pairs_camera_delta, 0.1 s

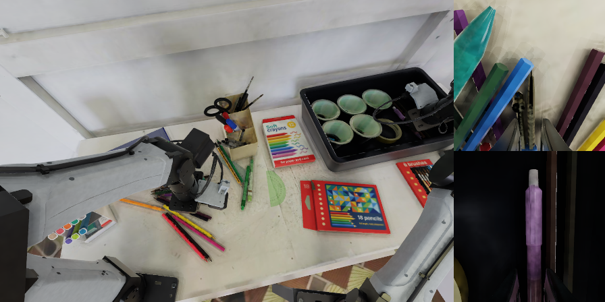R 588 -92 658, 18 11 98, 93 -35 -13, 21. L -93 137 565, 4 51 86, -12 86 -50, 18. Camera 567, -4 -51 -86

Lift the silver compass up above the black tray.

R: position x=+1 y=-4 z=-4 rotation rx=+0.6 ry=+0.4 rz=-0.3 grip=+1 | L: position x=+0 y=+2 z=+4 rotation rx=-0.2 ry=-0.4 rz=-0.5 grip=-1
